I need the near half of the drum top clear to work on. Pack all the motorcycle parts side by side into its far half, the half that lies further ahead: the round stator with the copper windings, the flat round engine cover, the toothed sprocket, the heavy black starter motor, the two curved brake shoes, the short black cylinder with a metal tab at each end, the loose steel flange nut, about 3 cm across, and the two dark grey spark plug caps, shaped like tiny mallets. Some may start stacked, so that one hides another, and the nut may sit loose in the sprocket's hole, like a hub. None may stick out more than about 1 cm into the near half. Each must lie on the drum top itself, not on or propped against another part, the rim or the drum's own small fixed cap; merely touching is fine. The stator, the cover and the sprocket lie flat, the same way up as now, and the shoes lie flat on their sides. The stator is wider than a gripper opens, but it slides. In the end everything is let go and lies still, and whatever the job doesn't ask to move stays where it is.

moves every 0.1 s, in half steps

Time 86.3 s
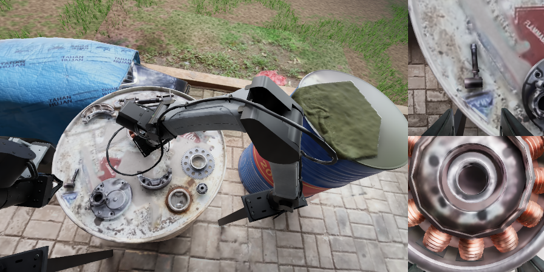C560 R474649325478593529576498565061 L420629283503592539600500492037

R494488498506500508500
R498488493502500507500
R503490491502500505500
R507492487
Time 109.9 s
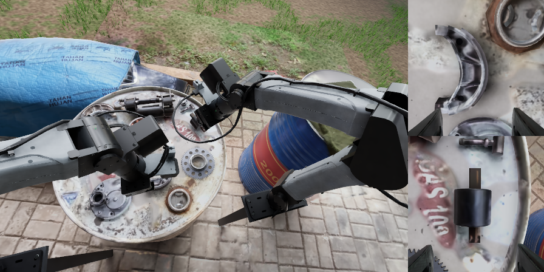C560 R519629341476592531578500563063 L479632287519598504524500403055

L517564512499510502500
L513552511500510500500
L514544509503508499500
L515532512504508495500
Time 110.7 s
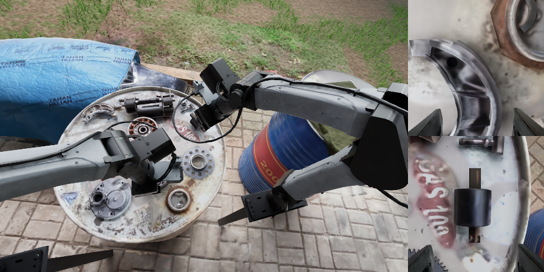C560 R519629341476592531578500563063 L481646289517599503517500401055

L507518505
L504518501501504498500
L504518501
L504518501
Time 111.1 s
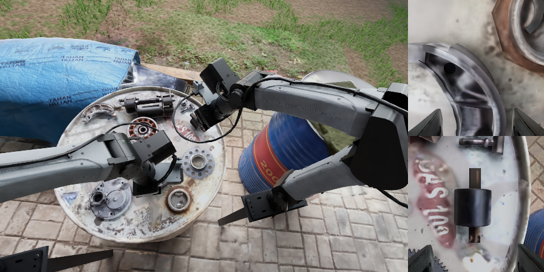C560 R519629341476592531578500563063 L481648289517598503516500401055

L504512501
L504506501
hold
hold
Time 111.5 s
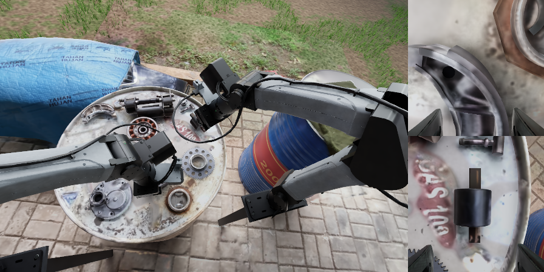C560 R519629341476592531578500563063 L482649289517598503515500401055

hold
hold
L502502501498502499460
L502502501498502499460
L502500501498502499464
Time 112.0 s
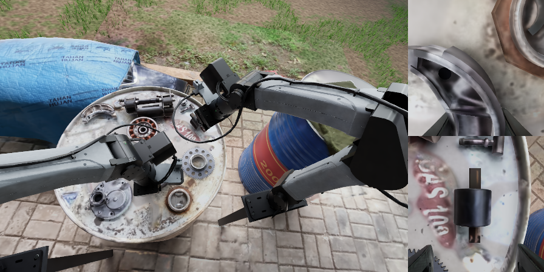C560 R519629341476592531578500563063 L482650289517598503514500401036

L502500501498500499466
L502498501498500499466
L503500499498500499466
L504486499
L509472499
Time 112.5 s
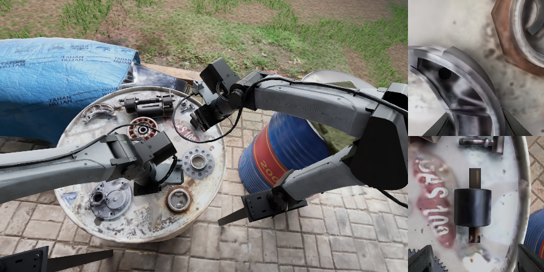C560 R519629341476592531578500563063 L482649289517599502514500401036

L506442500
L506414502
L502410501
L495398502
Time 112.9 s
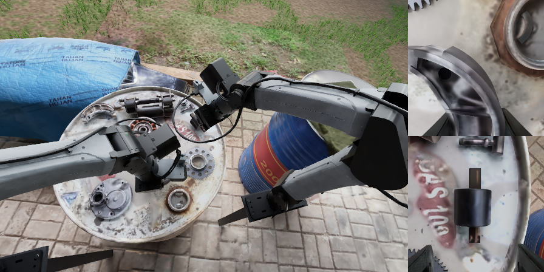C560 R519629341476592531578500563063 L483643290516599501514499401036

L485388505
L485380507
L470380523506502494490
L452390538504502495490
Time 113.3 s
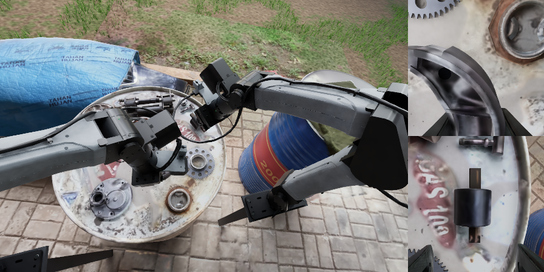C560 R519629341476592531578500563063 L483631292516599500513498401036

L452416534
L445438540503504497490
L442454543503508497490
L440456551504510495490
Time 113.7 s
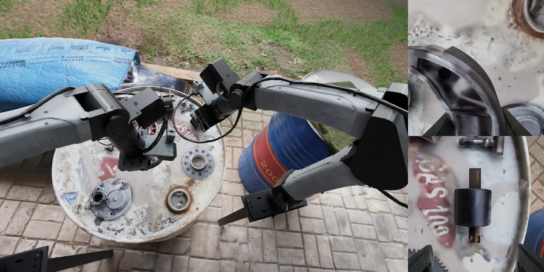C560 R519629341476592531578500563063 L474627299515599499512497401036

L437456563506508494490
L438458567507510492490
L441464564506510494490
L442470562504512495490
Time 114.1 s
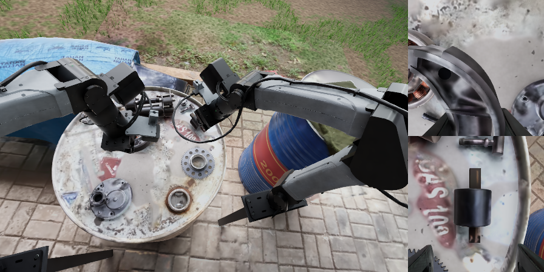C560 R519629341476592531578500563063 L464624311517599501511499401036

L442478562503512497490
L441486560501512498490
L437490558500512500490
L438486556501512498490
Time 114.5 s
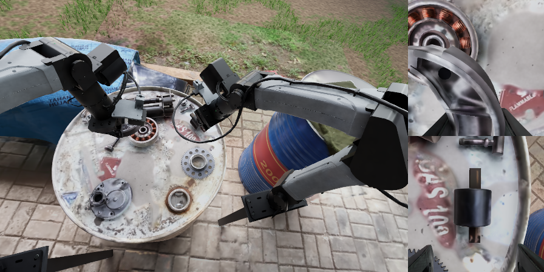C560 R519629341476592531578500563063 L454624322517599501508500400036

L439484557501512498490
L439486557499512497490
L441490558499512497490
L447494549498512499490
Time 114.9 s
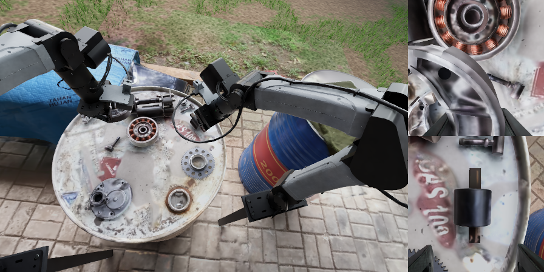C560 R519629341476592531578500563063 L444624334518598502504501400036

R492506504500508500500 L456516535496510499490
R487512506500514500500 L463536527496510499490
R480530514500518500500 L477558511496508499490
R479546524502520501500 L491572507
